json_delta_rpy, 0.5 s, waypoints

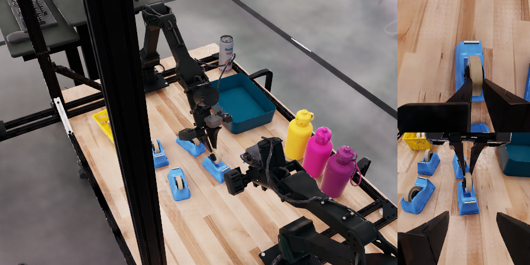R 6 -201 144, 1 82 -57, 100 -1 1, 51. L 3 -39 79, 1 -58 -82, -99 -10 6, 12. Camera -449 -754 981, 35 62 -70, 87 -49 0

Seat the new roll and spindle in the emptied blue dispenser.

{"right": {"position": {"x": -0.1, "y": 0.3, "z": -0.2}, "rotation": {"roll": -0.3, "pitch": -0.3, "yaw": 0.4}, "grip": 0.65}, "left": {"position": {"x": 0.1, "y": -0.2, "z": -9.1}, "rotation": {"roll": 0.0, "pitch": -0.4, "yaw": -0.6}, "grip": 0.00}}
